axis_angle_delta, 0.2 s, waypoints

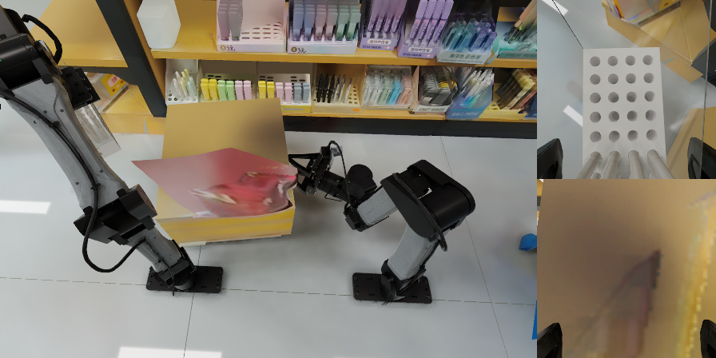R 279 0 161, 41 91 5, 8 1 -100, 84. L 263 477 393, 47 37 -80, 61 -79 0, 76. Camera -166 40 857, 50 3 -87, 5 -100 0

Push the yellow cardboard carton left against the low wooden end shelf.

right position: -2.6 2.2 0.4; rotation: 0.00 -0.29 0.96 6.3; gripper: 8.4
left position: 0.0 0.0 0.0; gripper: 6.8
